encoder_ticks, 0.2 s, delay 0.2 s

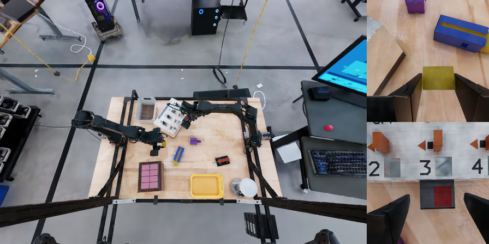R joints -16 118 92 -44 4 14, 148 -11 92, 16 30 -94, 87 -48 0, 67. L joints -6 74 31 -10 -4 -4, -29 151 77, 0 -60 -80, -100 1 0, 35. Camera -296 20 1054, 40 0 -91, 1 -100 0
1868,3391,3099,1547,2092,2205,67,1979,2890,2399,1931,2001,2001,35

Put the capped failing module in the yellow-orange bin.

1866,3414,3088,1582,2092,2203,64,1979,2890,2399,1931,2001,2001,21
